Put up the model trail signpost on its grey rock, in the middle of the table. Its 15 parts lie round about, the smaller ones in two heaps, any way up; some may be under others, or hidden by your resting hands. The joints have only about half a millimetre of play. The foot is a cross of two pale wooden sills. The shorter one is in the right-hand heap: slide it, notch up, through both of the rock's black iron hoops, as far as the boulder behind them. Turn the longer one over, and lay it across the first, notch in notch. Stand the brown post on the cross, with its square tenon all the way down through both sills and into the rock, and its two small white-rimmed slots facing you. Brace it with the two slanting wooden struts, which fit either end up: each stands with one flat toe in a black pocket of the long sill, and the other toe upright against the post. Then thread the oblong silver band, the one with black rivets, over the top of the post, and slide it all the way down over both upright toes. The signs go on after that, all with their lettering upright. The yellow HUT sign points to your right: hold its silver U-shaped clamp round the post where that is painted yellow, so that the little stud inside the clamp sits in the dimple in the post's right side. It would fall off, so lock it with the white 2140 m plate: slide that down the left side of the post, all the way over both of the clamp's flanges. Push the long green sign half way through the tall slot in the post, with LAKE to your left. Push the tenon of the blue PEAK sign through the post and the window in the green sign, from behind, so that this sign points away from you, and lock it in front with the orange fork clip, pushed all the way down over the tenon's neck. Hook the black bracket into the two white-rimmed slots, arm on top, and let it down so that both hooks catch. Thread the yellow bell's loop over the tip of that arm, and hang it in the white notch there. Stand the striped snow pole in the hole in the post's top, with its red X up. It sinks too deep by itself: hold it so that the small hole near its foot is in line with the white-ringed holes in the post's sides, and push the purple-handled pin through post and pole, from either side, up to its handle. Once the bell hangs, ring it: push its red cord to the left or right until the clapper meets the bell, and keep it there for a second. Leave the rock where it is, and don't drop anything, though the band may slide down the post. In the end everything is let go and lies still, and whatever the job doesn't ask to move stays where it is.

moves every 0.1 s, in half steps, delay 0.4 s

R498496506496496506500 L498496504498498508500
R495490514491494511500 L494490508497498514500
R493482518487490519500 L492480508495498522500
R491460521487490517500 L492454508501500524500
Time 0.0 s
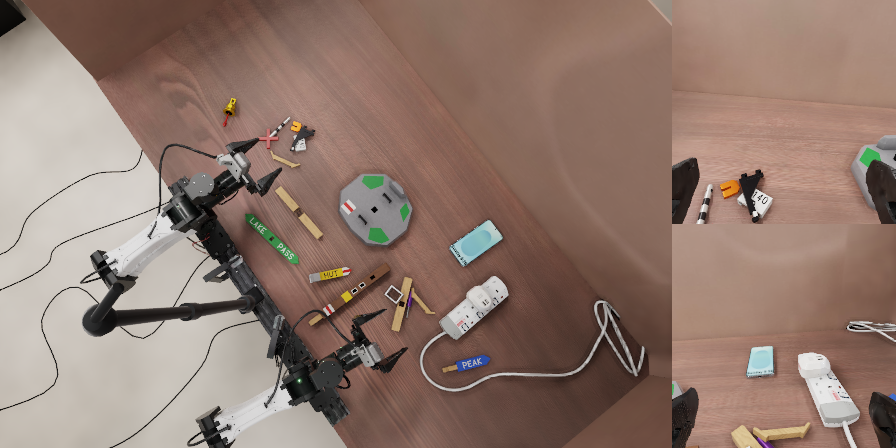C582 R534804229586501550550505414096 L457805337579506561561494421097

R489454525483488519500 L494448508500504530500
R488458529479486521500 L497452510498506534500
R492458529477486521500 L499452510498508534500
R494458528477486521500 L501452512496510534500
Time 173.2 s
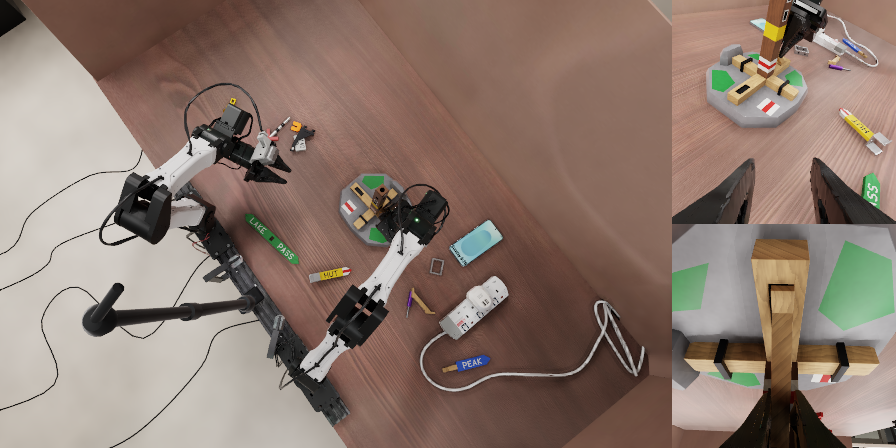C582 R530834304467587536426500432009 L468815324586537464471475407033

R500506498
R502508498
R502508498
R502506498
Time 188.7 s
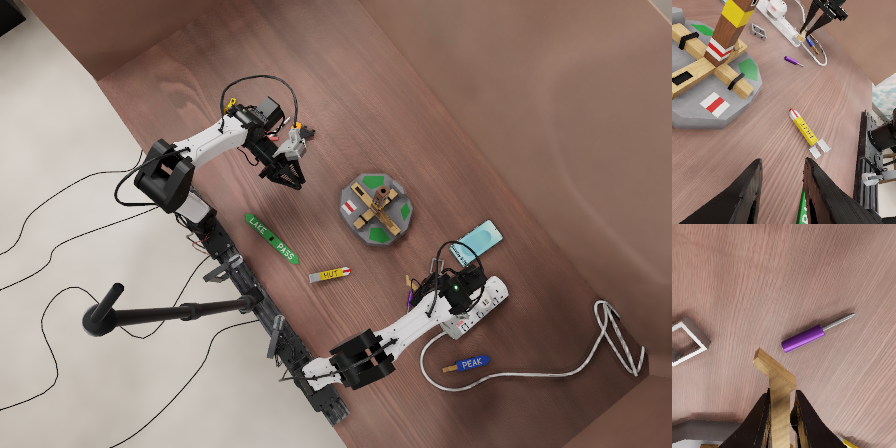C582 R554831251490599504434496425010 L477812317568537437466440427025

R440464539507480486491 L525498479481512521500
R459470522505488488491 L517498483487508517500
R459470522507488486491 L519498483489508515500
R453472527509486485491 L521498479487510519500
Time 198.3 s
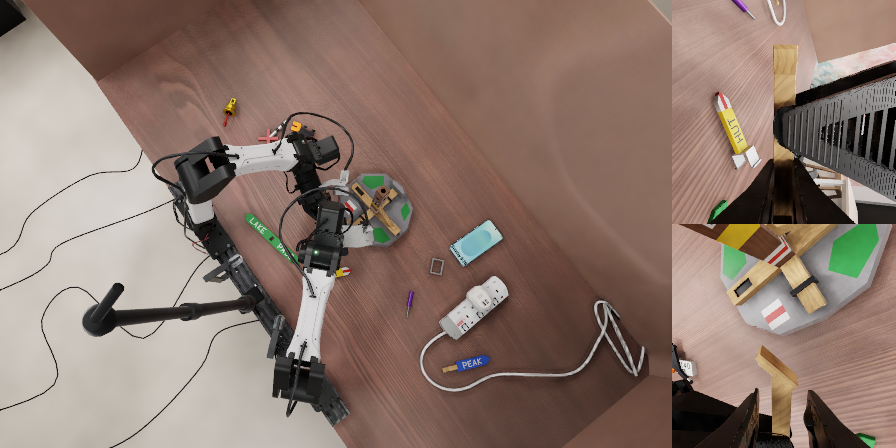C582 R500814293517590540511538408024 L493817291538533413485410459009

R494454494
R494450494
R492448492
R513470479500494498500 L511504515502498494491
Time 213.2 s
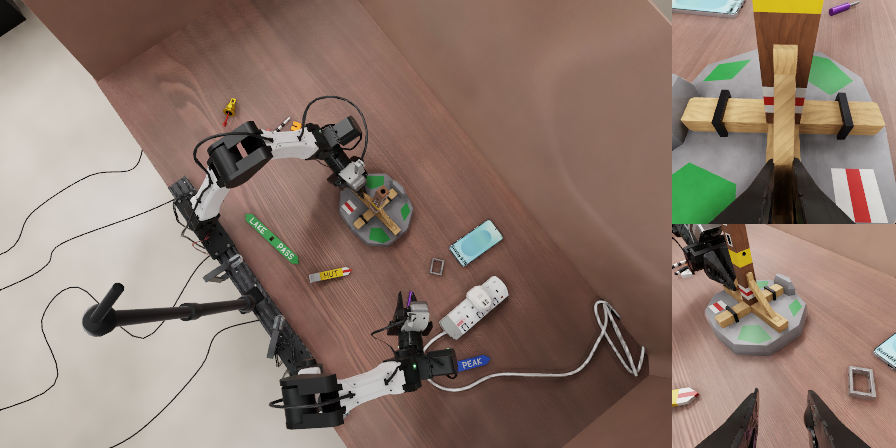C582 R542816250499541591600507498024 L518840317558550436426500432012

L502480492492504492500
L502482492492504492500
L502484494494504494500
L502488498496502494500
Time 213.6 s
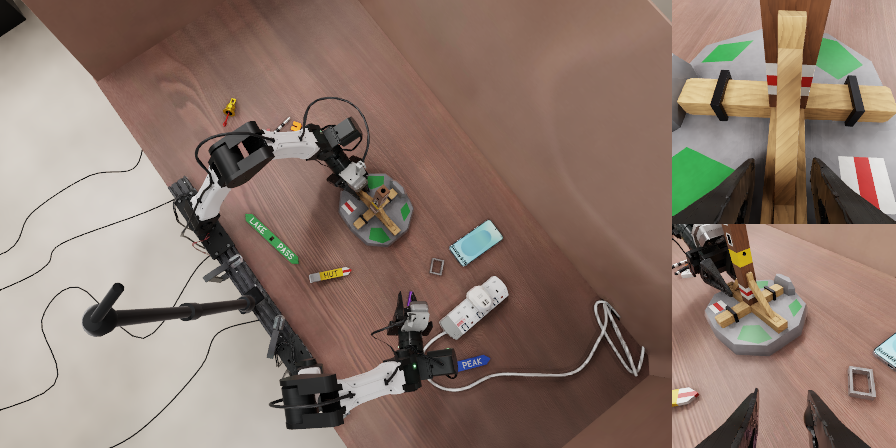C582 R542816250499541591600507498024 L518843318557555439428499431033

L502492500
L502496502
hold
hold
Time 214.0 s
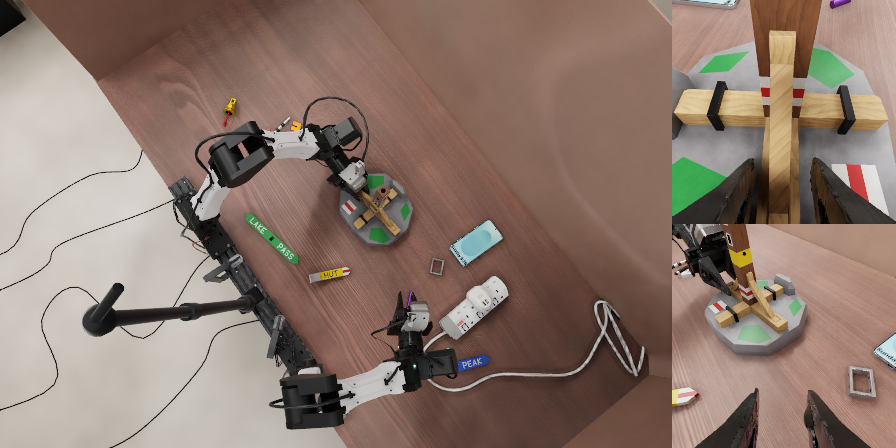C582 R542816250499541591600507498024 L518842317557551436426498432033

hold
R500480500504506500500 L495496514
R500462500508510500500 L489492527500496500500
R496448500514518507500 L486484531
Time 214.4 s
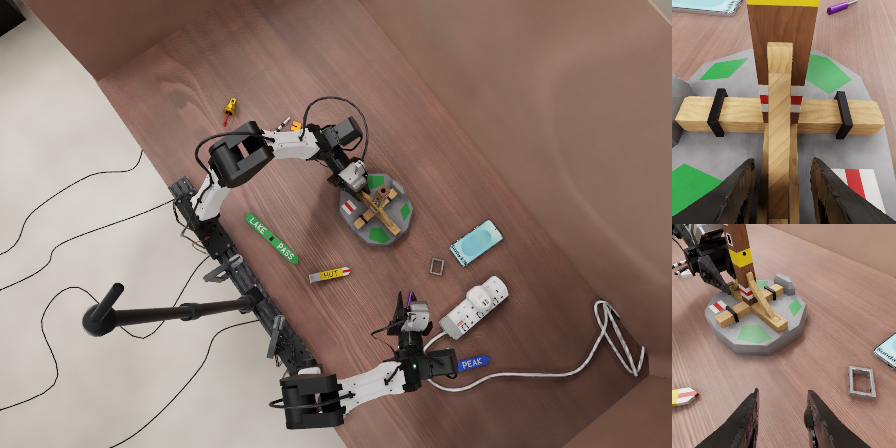C582 R542816250499541591600507498024 L518841317558550436426499433033

R488446501519522517500 L482478531
R476448499524524533500 L476466531
R472448498528524542500 L472456536506502494500
R468452496527520545500 L476440505506504494500
R466462496525516547500 L482424473506504492500
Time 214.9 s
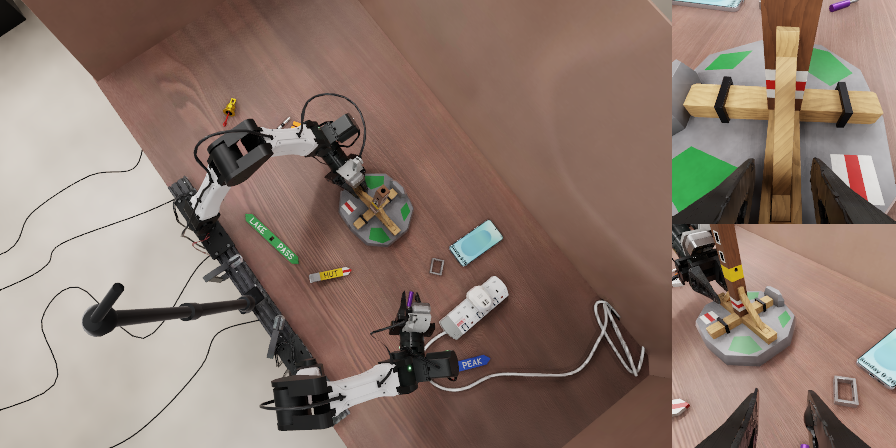C582 R544810250506537593600502493024 L516841319558550436427497432033

R472478498518510539500 L488432463504504494500
R476490497514506533500 L483432451498500498538
R480496497512504527500 L479434451494496502538
R480496497511504523500 L477424451494492502518
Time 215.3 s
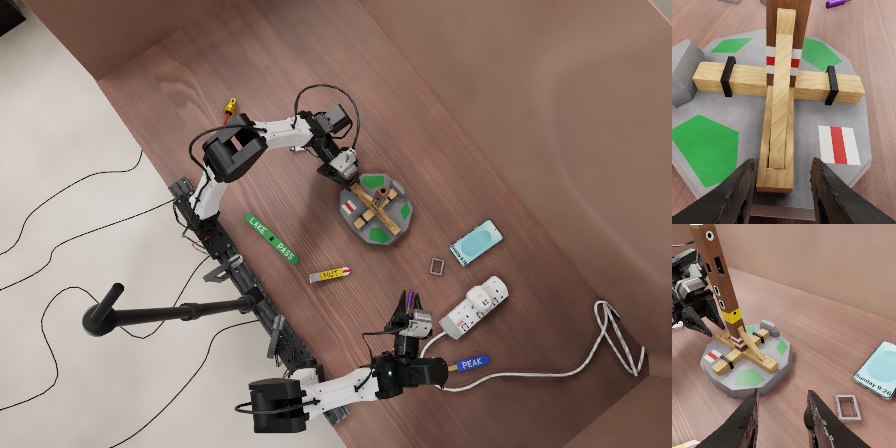C582 R542800250514526596598513482024 L511838323558551436428495431033

R482498497507504518500 L479414451496490500500
R484502499505502514500 L475416449494490500500
R488506499503500510500 L471424450492490502500
R490508499502500506500 L476454465494490506500
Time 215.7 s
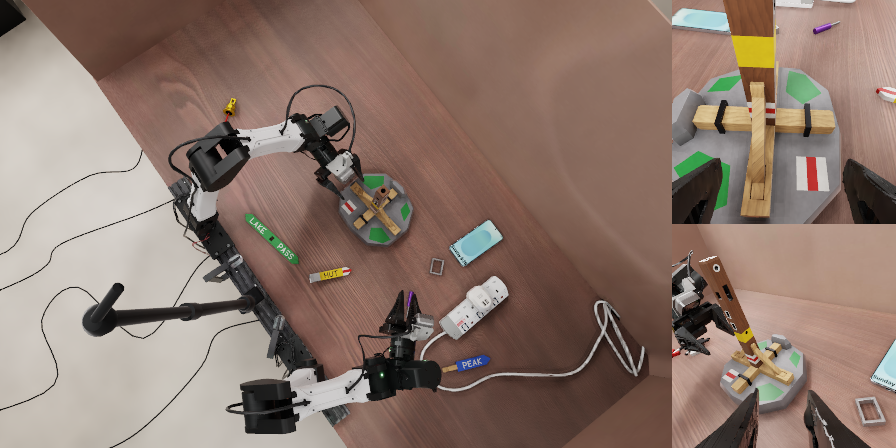C582 R540797250515521597594527480024 L510826318559549436427499431070

R490508499 L474462457494490508500
R490510499 L471464448492490508500
R492506498 L466456438492490508500
R496502498 L476474429493490516500
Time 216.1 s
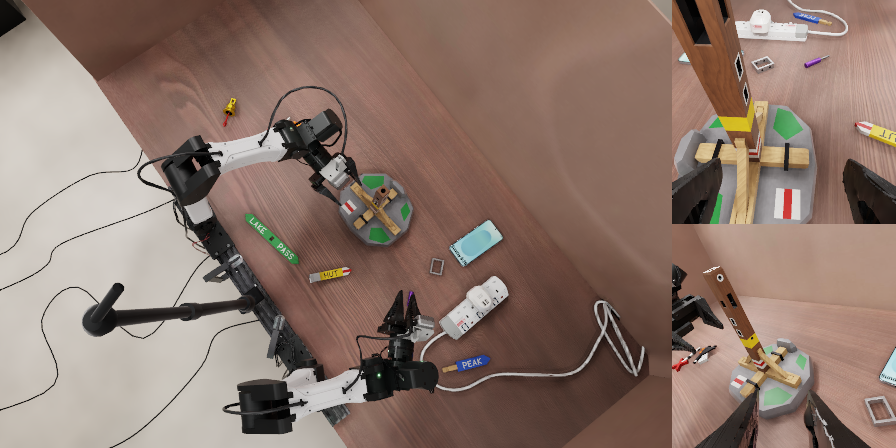C582 R540796250515519597593532480024 L508812311564546438430501429070

L488504421495490524500
L495532416496490532500
L496552426496488536500
L496558434500488536500
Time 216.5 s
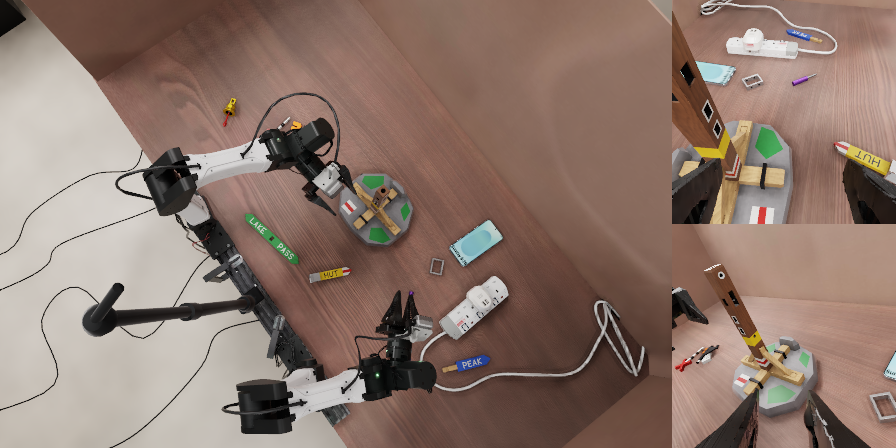C582 R539797250514519597592534480024 L504803303565544438431500428070

L499564438500488536500
L499558454502488530500
L507554452504486528500
L513544441505484524500
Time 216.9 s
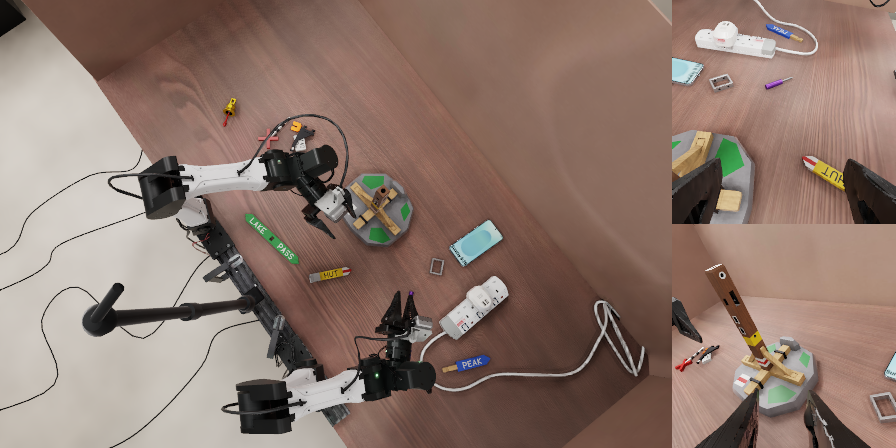C582 R538797249514519597592534480024 L504805288559549436430490429070

L520536429507484524500
L514530457505482520500
L543526486509476514500
L574518500512472507500
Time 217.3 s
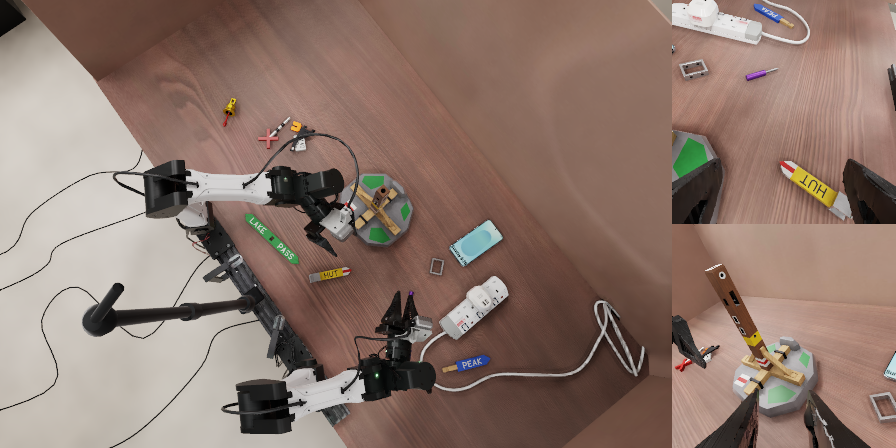C582 R538797249514519597592534480024 L505810277554555436432483428070

L588522497515472509500
L592524503514472507500
L595520511514472503500
L595520515516472501500
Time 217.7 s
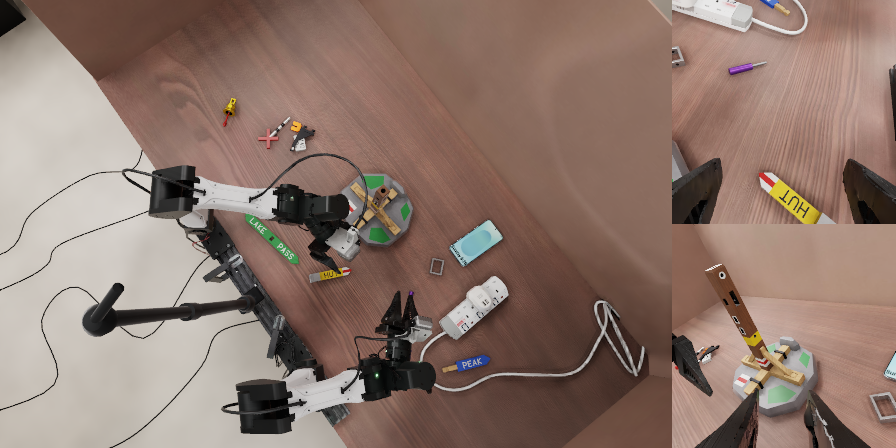C582 R538797249514519597592534480024 L508814268552561440437479425070

L565514512512478501500
L565518512512478499500
L575520512512476499500
L591528511514474499500
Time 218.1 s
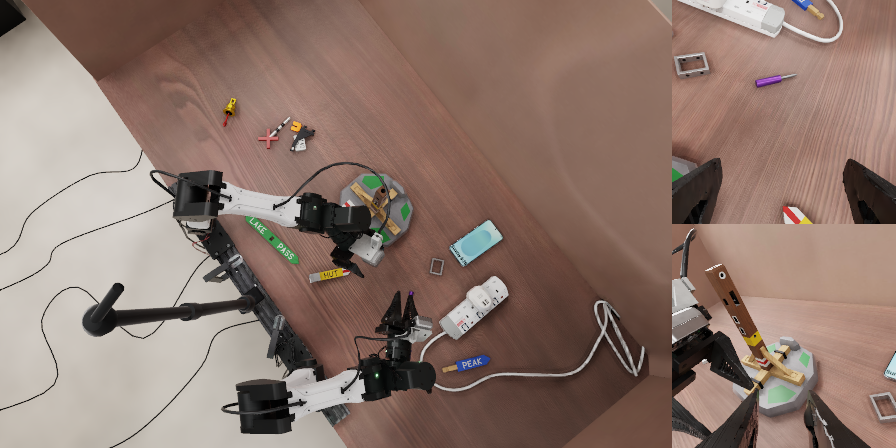C582 R538797249514519597592534480024 L522818268555566448445482418070

L563524509512478499500
L561526511512478499500
L571526510512476497500
L587534509514474497500
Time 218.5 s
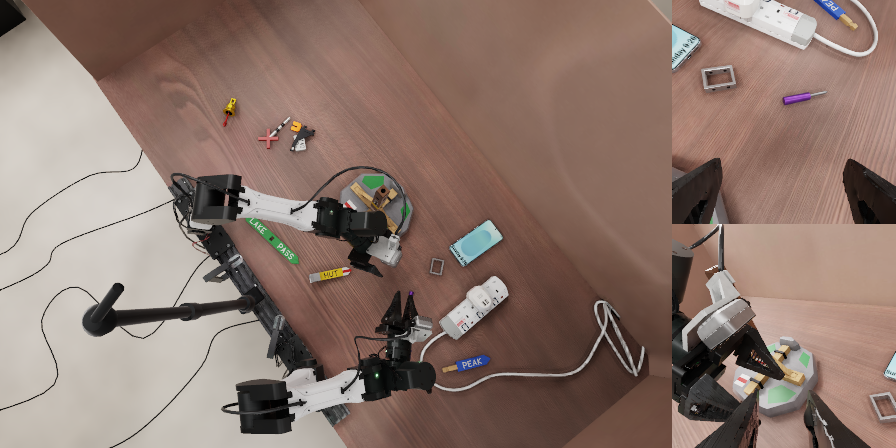C582 R538797249514519597592534480024 L533821269559568456452485413070

L559532509512478499500
L557534511512476499500
L565532510512476497500
L573536510512474495500
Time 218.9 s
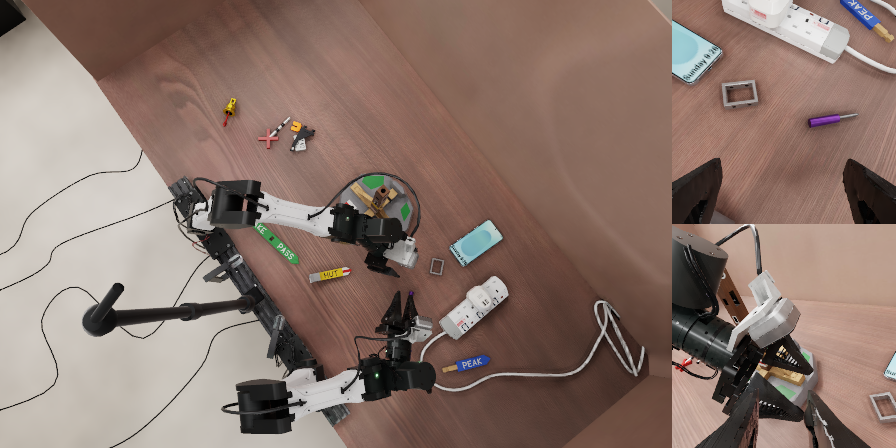C582 R538797249514519597592534480024 L544825269563569464459489409070

L547532509510480499500
L537532508510482499500
L537524508510482497500
L534526506510484497500
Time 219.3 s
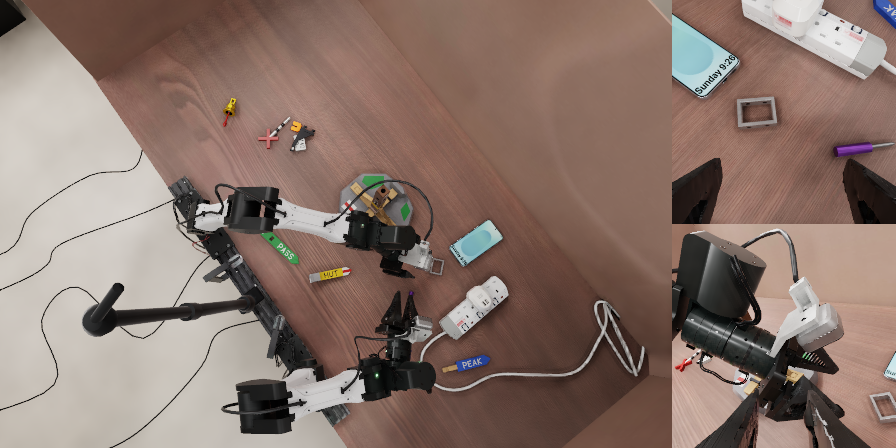C582 R538797249514519597592534480024 L554830269565570471466493406070

L528530504508484500500
L522522505506486500500
L520516505506488498500
L518512503506490498500
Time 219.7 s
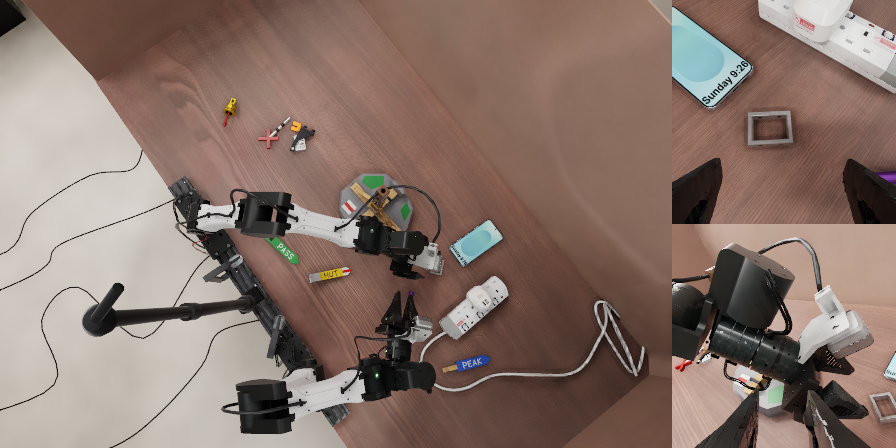C582 R538797249514519597592534480024 L560835270567570477471496404070

L518516503506490498500
L518520501506490498500
L518522501506490498500
L516520501506490500500
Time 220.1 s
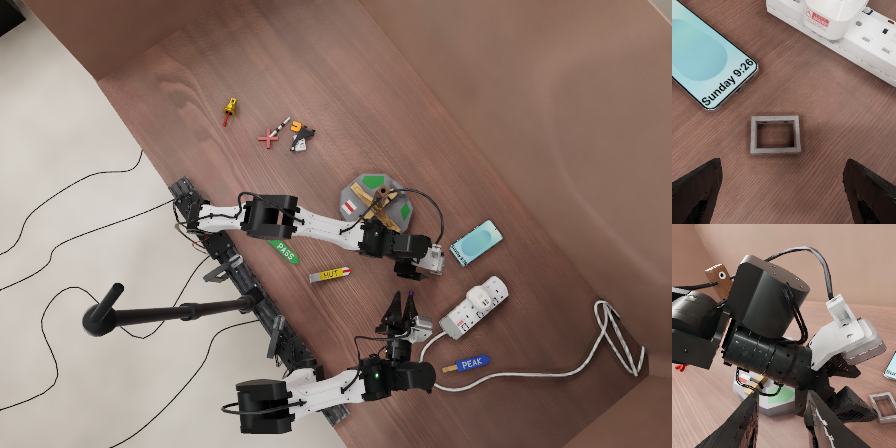C582 R538797249514519597592534480024 L562838270568571480474497403071

L512512503506492500500
L508506504506492500500
L506506504504492500500
L504506504504492500500
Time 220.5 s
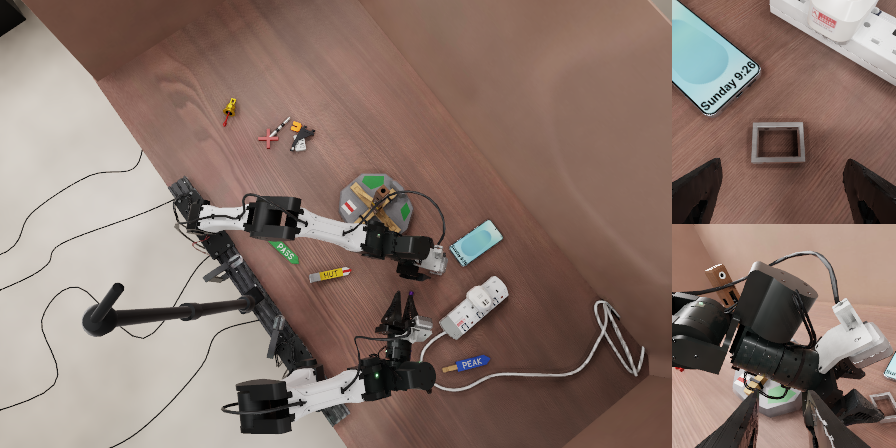C582 R538797249514519597592534480024 L564840270568570481475498403071

L504508504504492500500
L504506502504494500500
L502506500
hold
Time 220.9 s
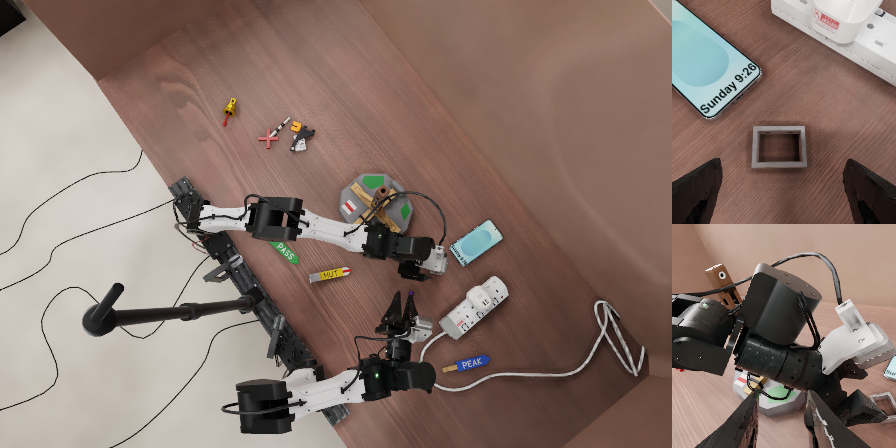C582 R538797249514519597592534480024 L565841270569570482476498403071

hold
hold
hold
hold
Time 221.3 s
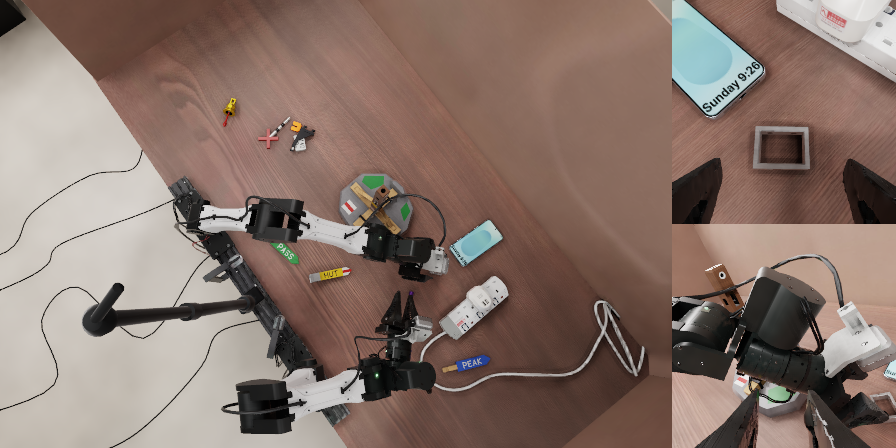C582 R538797249514519597592534480024 L565842270569571485479500402071

L506510498
L512520495
L516526495
L516528495
L516522495
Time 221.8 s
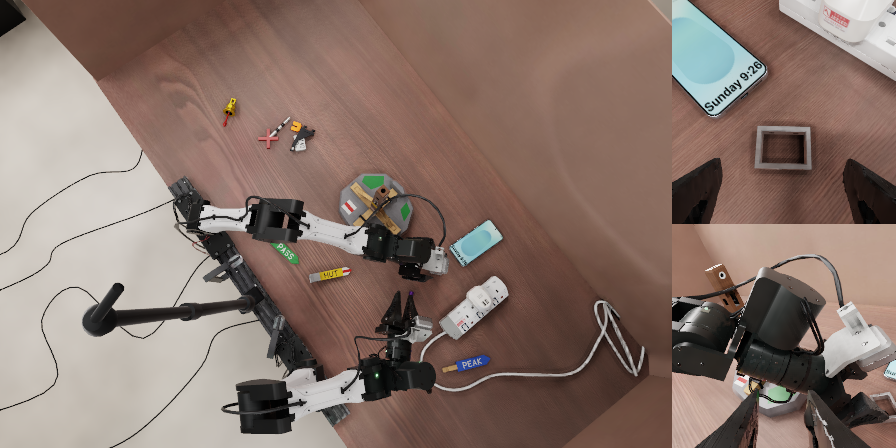C582 R538797249514519597592534480024 L565842270569571486479500402071

L516516495500502500500
L510508495
L508508496
L506510496
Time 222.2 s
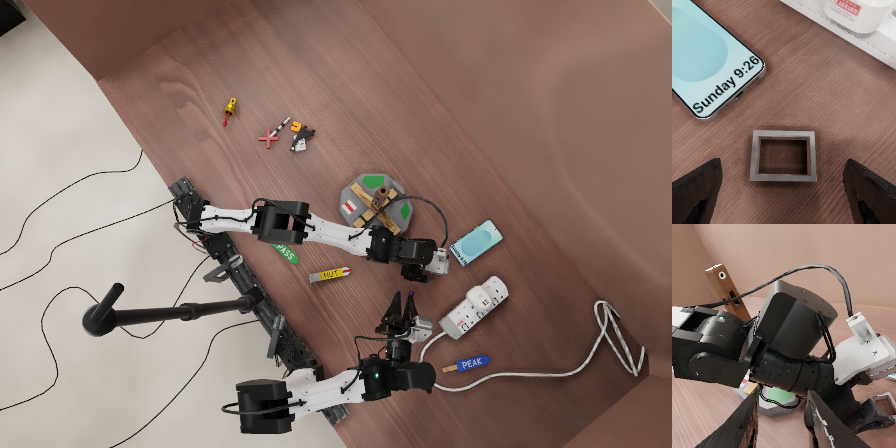C582 R538797249514519597592534480024 L568847270569571486479500402071

L504512496
L502514496
L504514496
L506510496
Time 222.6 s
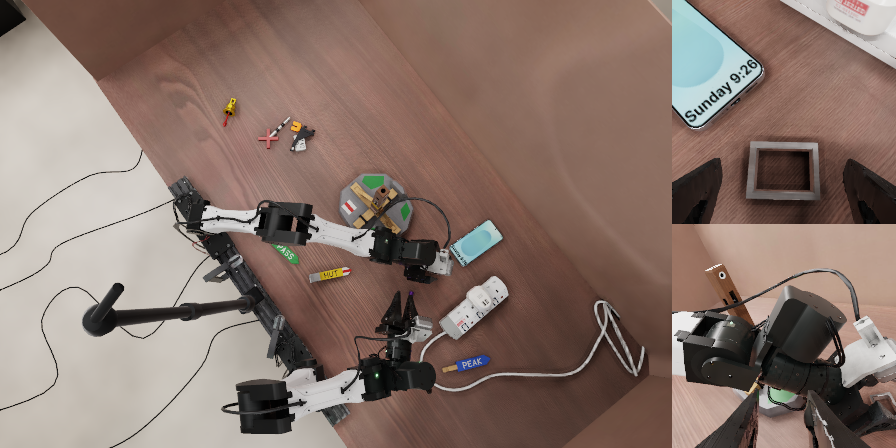C582 R538797249514519597592534480024 L570848269569570486479500402071

L506512496
L502508496
L500506498
L498502498
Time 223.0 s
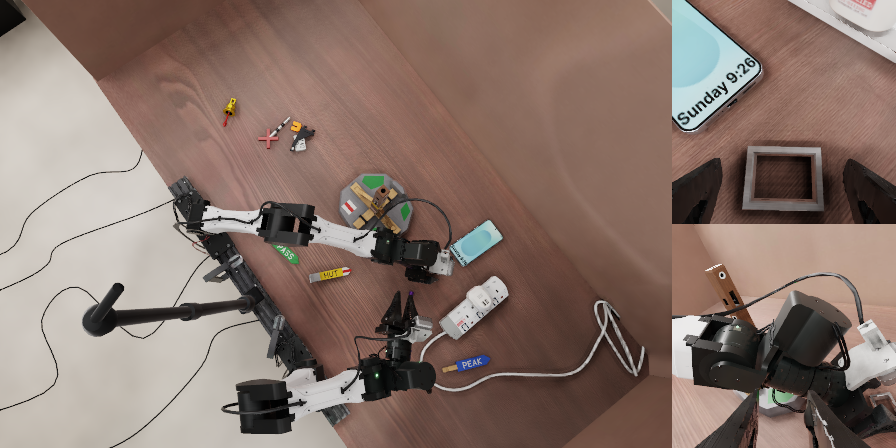C582 R538797249514519597592534480024 L571850269569571486479500402071

hold
L498502498
L498502498
hold
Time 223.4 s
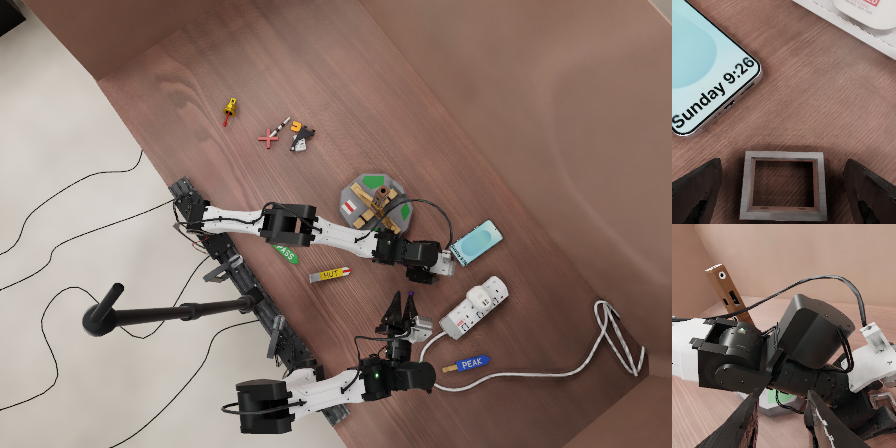C582 R538797249514519597592534480024 L571851269569571486479500402071

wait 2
L498502498500502500461
L498502500500502500461
L498502500500502500481
L498502500500502500490
L498502500500500500490
L498502500500500500490
hold
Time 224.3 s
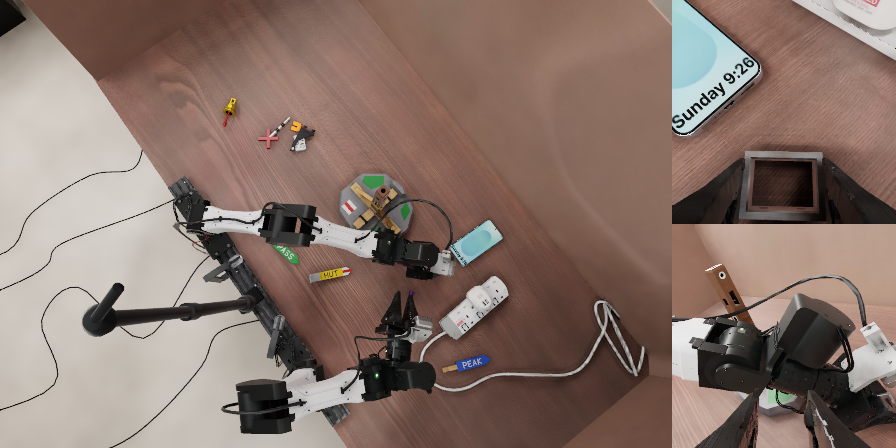C582 R538797249514519597592534480024 L571851269569571486479500402043

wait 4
L498504498
hold
hold
hold
L502472500500500496490
L506440500498500492490
L506428500498500494490
L504416500
L504398500498498494490
L510380501498496492490
L512356501493492490490
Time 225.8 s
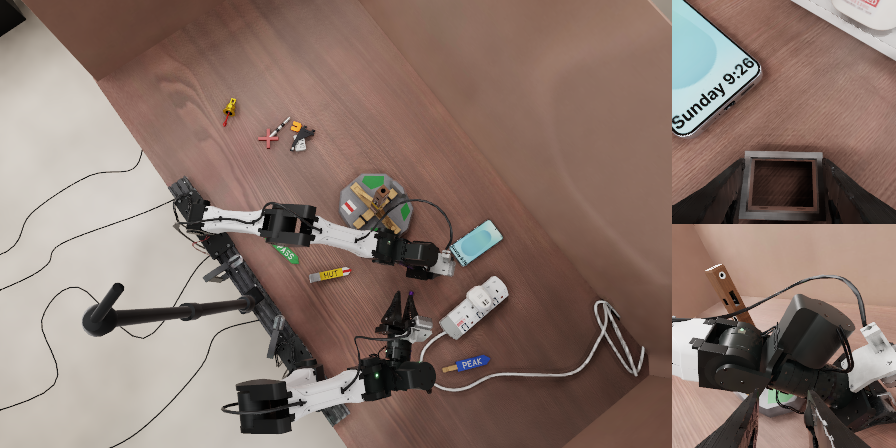C582 R538797249514519597592534480024 L571851269569571486479500402043

L520358501493492484490
L520346501491488482490
L517334525491480482490
L517354525491482482490
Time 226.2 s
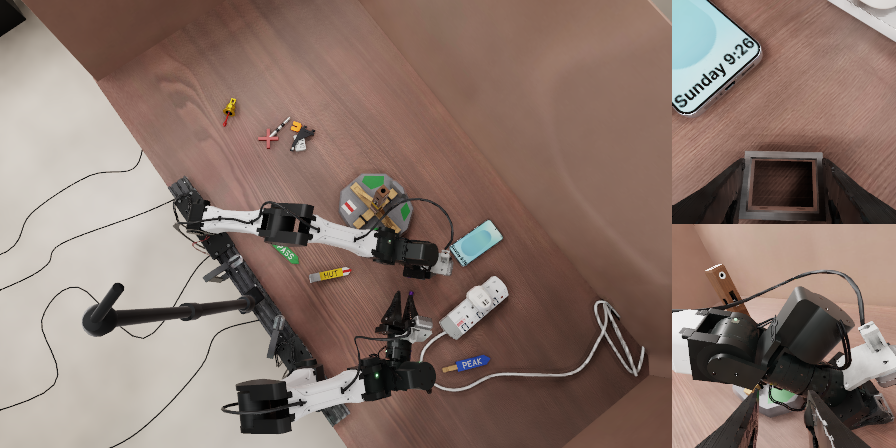C582 R538797249514519597592534480024 L568850270563576487479500402043

L520338543491476478490
L518362541493480480490
L510342543493476480490
L510360537495480480490
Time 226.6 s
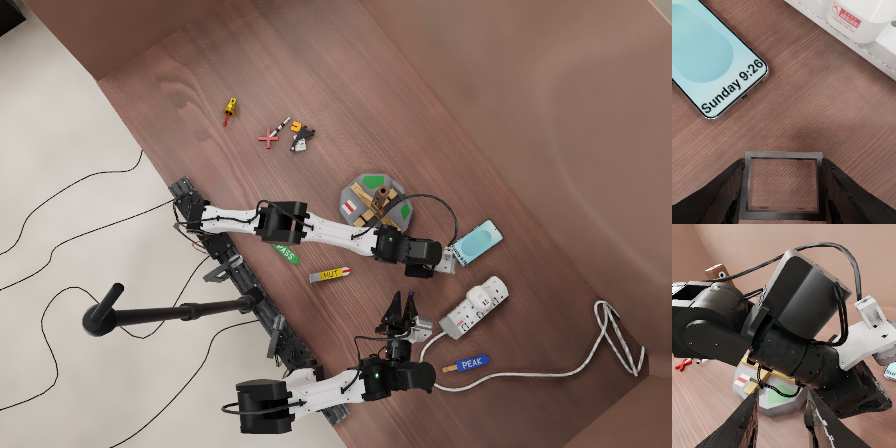C582 R538797249514519597592534480024 L568840270563577487483497402043

L506334544493476476490
L508354538493480478490
L498332544493474476490
L500354540493478478490
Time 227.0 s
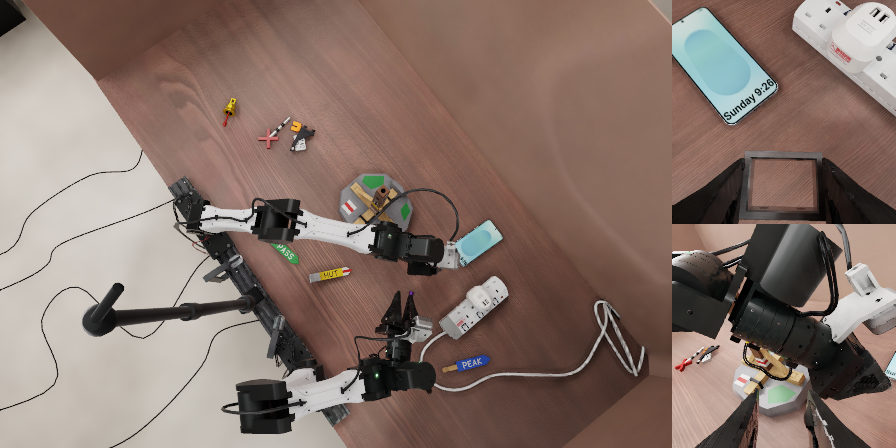C582 R538797249514519597592534480024 L568831272564576489488495401043

L492334544493474476490
L496356540493478478490
L485336547493474476490
L488358543493478478490
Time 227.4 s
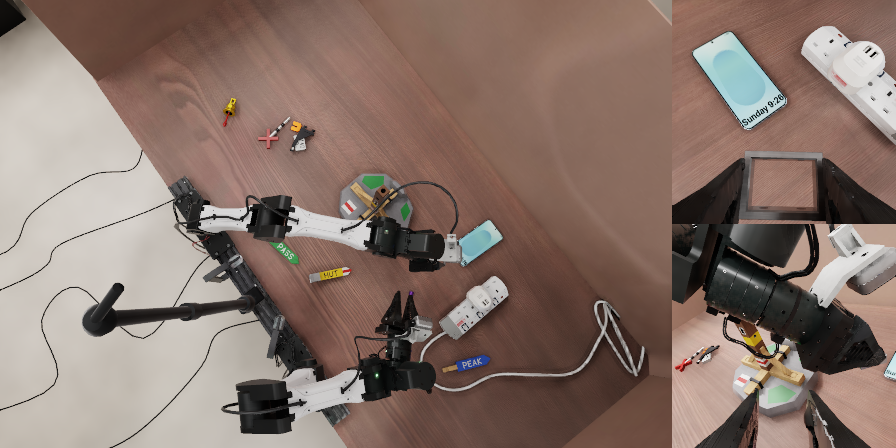C582 R538797249514519597592534480024 L567820274567574492495494400043

L479336549491474476490
L484358543493478476490
L471338550493474474490
L476362543493478478490
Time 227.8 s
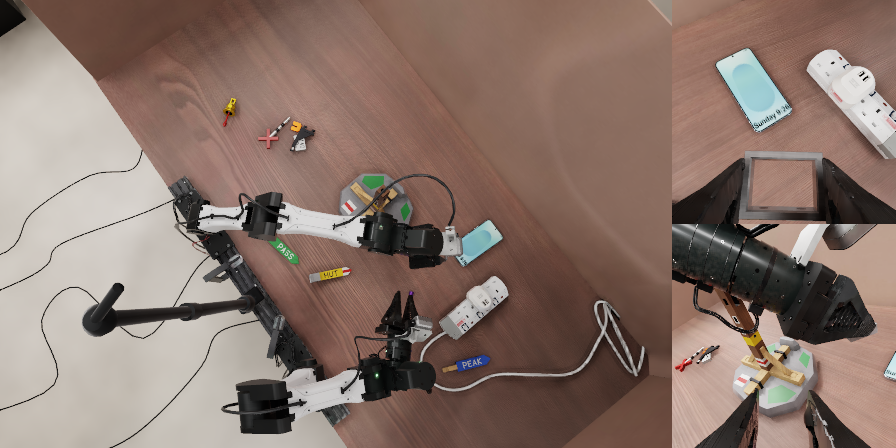C582 R538797249514519597592534480024 L565810276569572495502491400043

L465344548491474476490
L474366543493478478490
L459348550491474476490
L466368544493478476490
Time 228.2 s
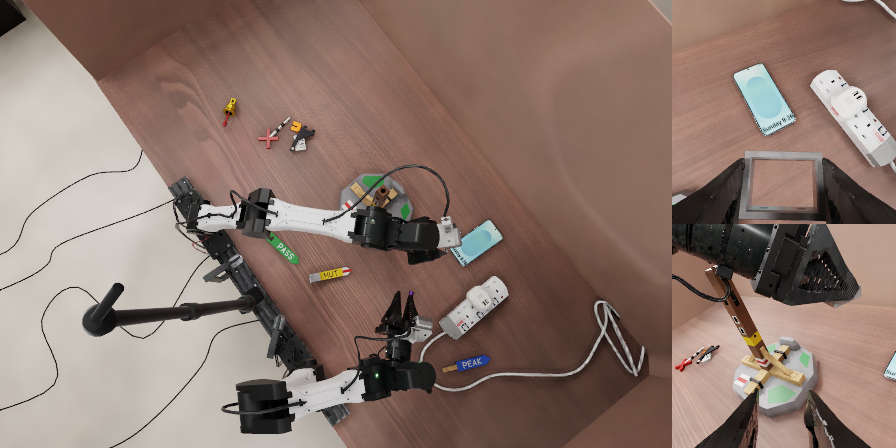C582 R538797249514519597592534480024 L563798279572569499509489401043

L453348553491474474490
L463372546493478478490
L447358553491472476490
L431344558491468474490
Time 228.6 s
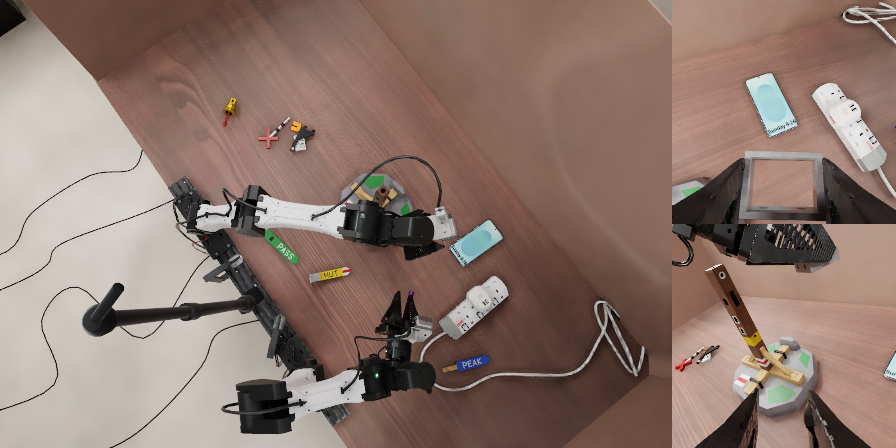C582 R538797249514519597592534480024 L559788282574567502516486402043

L439362551491474476490
L435382562493468482490
L424420572496462494490
L438442566498464496490
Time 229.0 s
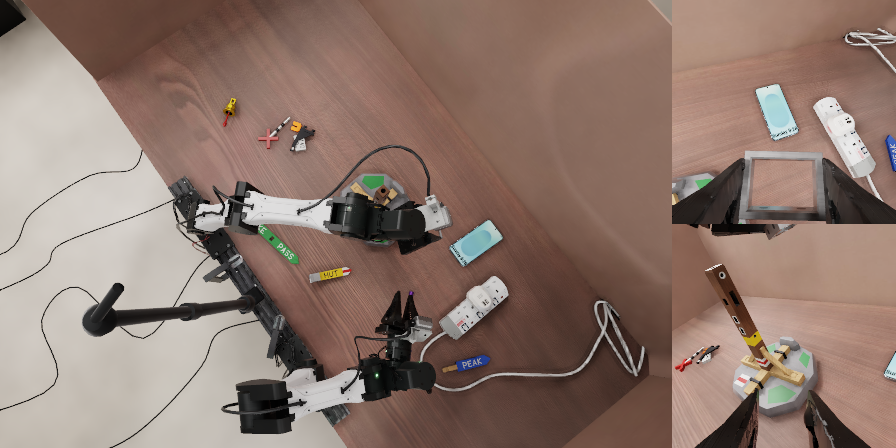C582 R538797249514519597592534480024 L554777286576565506523482404043

L444462569504460498490
L438486574508458506490
L448492565508464506490
L450496567510464505490
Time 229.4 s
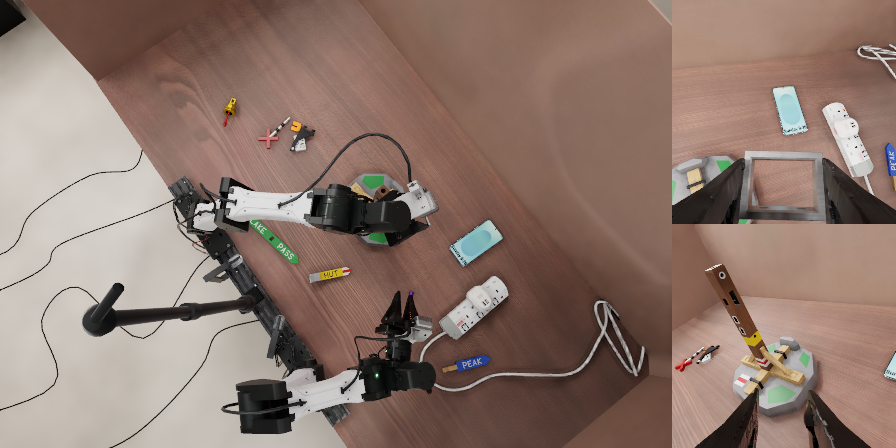C582 R538797249514519597592534480024 L545769291575565513534480408043

L446496567512464507490
L445492563512466505490
L451486559512470501490
L455482553512474499490
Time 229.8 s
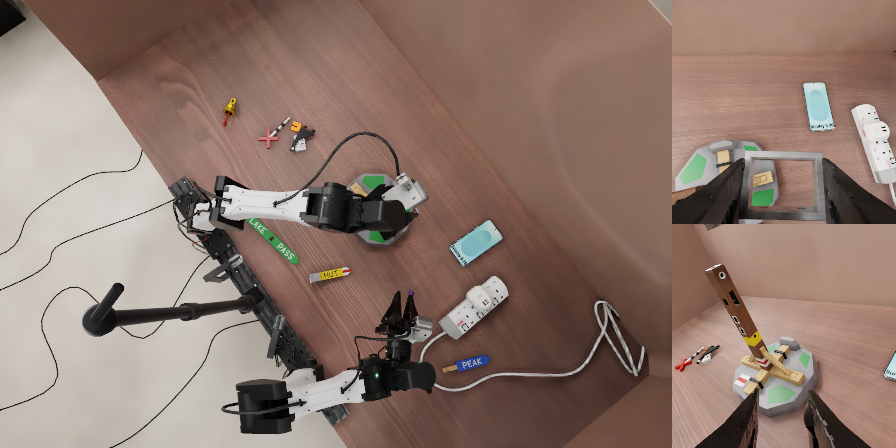C582 R538797249514519597592534480024 L540772297567569526547486413043

L457480550510476497490
L461476546510478497490
L464472542508480496490
L468470538508482494490
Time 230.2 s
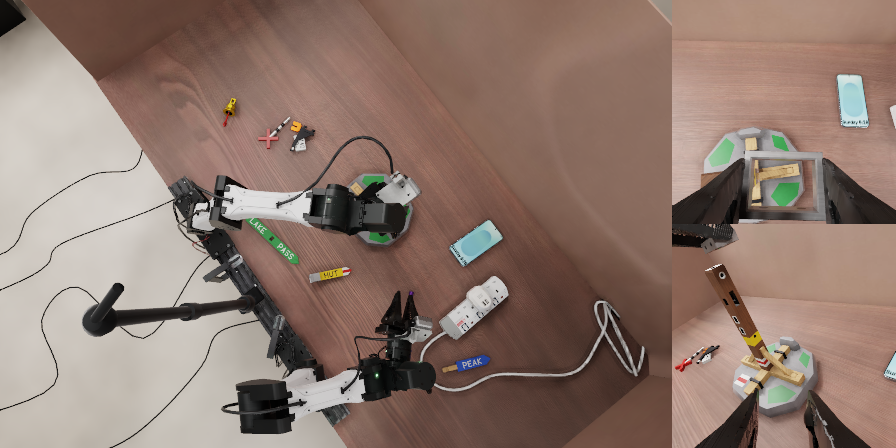C582 R538797249514519597592534480024 L535778303558573536557496418043

L468474536508484492490
L470474534508484492490
L474470534505486490490
L478468531505486490490
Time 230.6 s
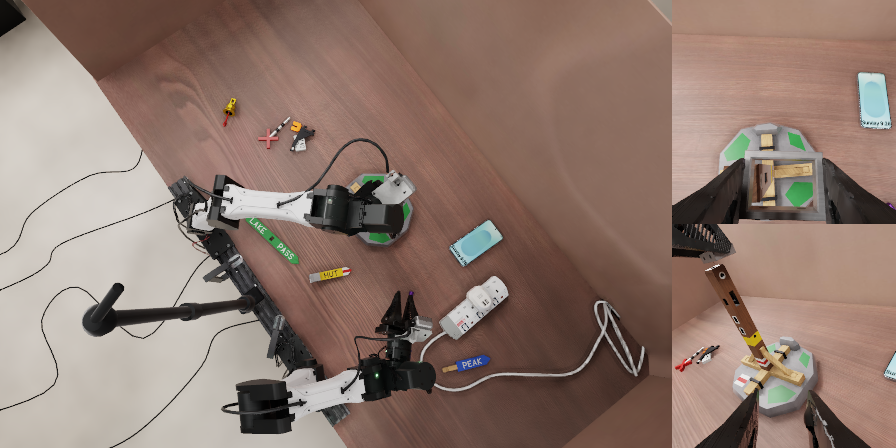C582 R538797249514519597592534480024 L532781305553573542561500421043

L479468527503488490490
L481468527504488492490
L483468525504490492490
L483468525504490492490
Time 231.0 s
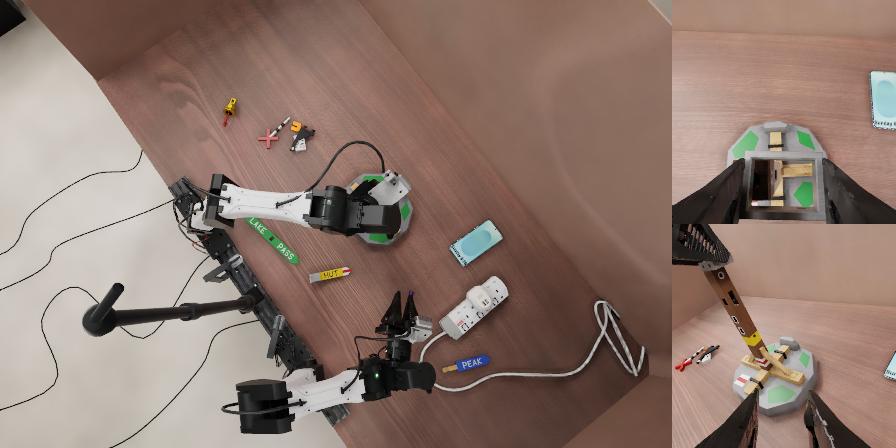C582 R538797249514519597592534480024 L530783307552573545564503423043

L483468525504490492490
L483468525504490492490
L487468521502492492490
L489474513502494494490
L494486506
